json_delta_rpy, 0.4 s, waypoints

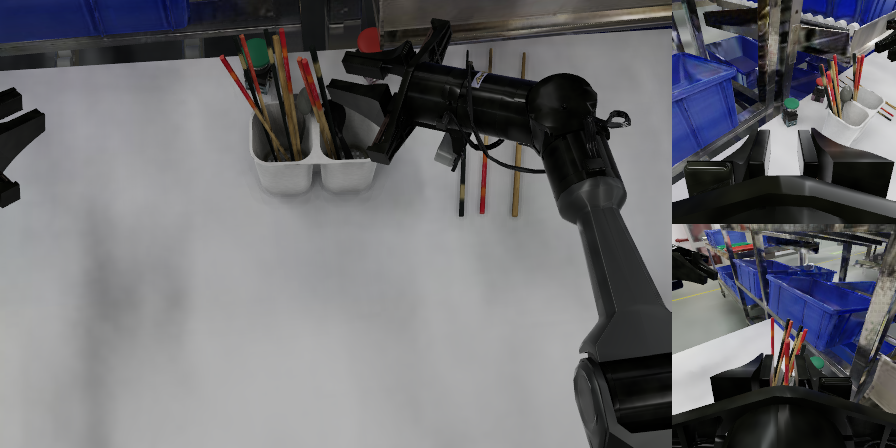R 519 -41 238, 36 87 -34, 91 -41 -8, 21. L 466 276 262, 65 -63 -44, -66 -75 9, 21. Camera 108 -30 1019, 31 0 -95, 1 -100 0

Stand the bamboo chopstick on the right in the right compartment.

{"right": {"position": {"x": -9.6, "y": -13.7, "z": 22.7}, "rotation": {"roll": -1.0, "pitch": -0.6, "yaw": 0.7}}, "left": {"position": {"x": -0.1, "y": 0.2, "z": 0.0}, "rotation": {"roll": 0.0, "pitch": 0.1, "yaw": -0.1}, "grip": 0.26}}
